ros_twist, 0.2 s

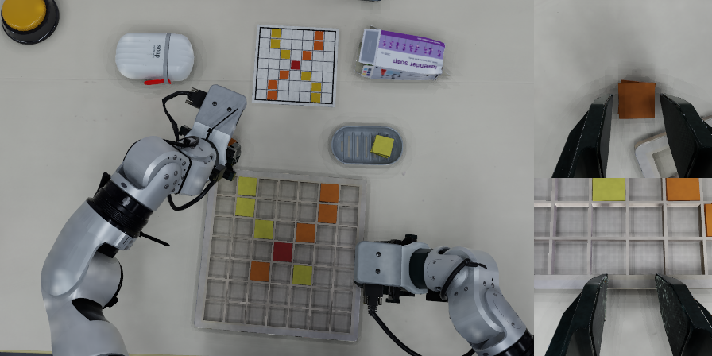R 173 -109 18, 5 60 -80, 100 -9 0, 34. L 346 81 20, 38 -19 -90, -44 -90 0, 34. Camera 141 3 864, 18 2 -98, -1 -100 -2

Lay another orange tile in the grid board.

right_twist: {linear: {x: 0.000, y: 0.000, z: 0.000}, angular: {x: 0.00, y: 0.00, z: 0.00}}
right_gripper: {position: 0.034}
left_twist: {linear: {x: 0.001, y: -0.002, z: 0.001}, angular: {x: 0.00, y: 0.00, z: 0.00}}
left_gripper: {position: 0.018}
